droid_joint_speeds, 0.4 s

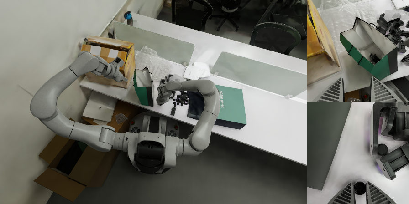R joints 22 -23 -132 -101 154 -26 -41, 473 -42 20, 16 6 -98, 37 -93 1, 20. L joints -94 57 157 -116 -136 65 12, 463 238 388, 42 -18 -89, -49 -87 -6, 45. Camera -178 -13 1317, 45 3 -89, 9 -100 2

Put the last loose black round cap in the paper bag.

[0.01, -0.02, 0.00, -0.04, -0.01, 0.02, -0.01, 1.00, 0.00, 0.00, 0.00, 0.00, 0.00, 0.00, 0.00, 0.62]
